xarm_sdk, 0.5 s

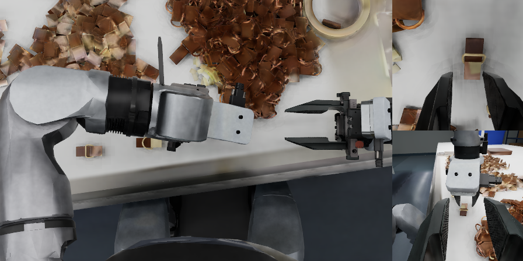R 186 -116 105, 2 100 4, 100 -2 -2, 32. L 198 26 16, 1 4 -100, -99 16 0, 28. Camera 133 -6 715, 8 3 -100, -1 -100 -3
right.set_servo_cartesian([185.7, -115.6, 105.2, -28.7, -87.6, -62.4])
right.set_gripper_position(330)
left.set_servo_cartesian([197.8, 26.4, 15.5, 180.0, 2.4, -99.2])
left.set_gripper_position(286)

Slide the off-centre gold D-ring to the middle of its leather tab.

right.set_servo_cartesian([186.2, -115.3, 105.6, -25.8, -87.6, -65.4])
right.set_gripper_position(343)
left.set_servo_cartesian([199.6, 32.5, 42.9, 180.7, -0.5, -99.4])
left.set_gripper_position(299)
